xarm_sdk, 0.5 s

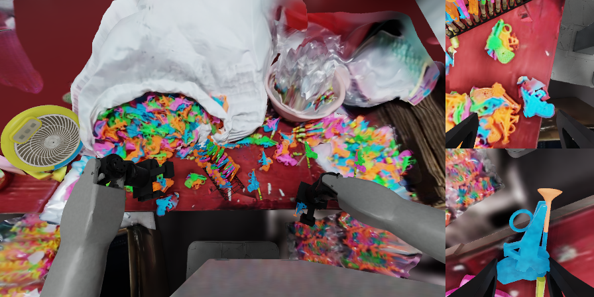R 321 -253 13, -3 1 -100, 38 93 0, 45. L 345 261 165, 8 -37 -93, -98 -19 0, 72. Base. Head 0 66. Camera 162 61 863, 40 0 -91, 0 -100 0
right.set_servo_cartesian([321.1, -252.5, 12.8, 179.9, -1.8, 158.0])
right.set_gripper_position(422)
left.set_servo_cartesian([345.2, 261.2, 164.9, -179.7, -21.9, -79.1])
left.set_gripper_position(677)
base.move(0.0, 0.0, 0.0)
head.move(0.0, 65.8)

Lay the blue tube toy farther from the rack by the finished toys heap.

right.set_servo_cartesian([323.3, -260.8, 13.3, 180.4, -0.9, 157.9])
right.set_gripper_position(0)
left.set_servo_cartesian([345.2, 261.5, 165.7, -179.7, -21.9, -79.1])
left.set_gripper_position(691)
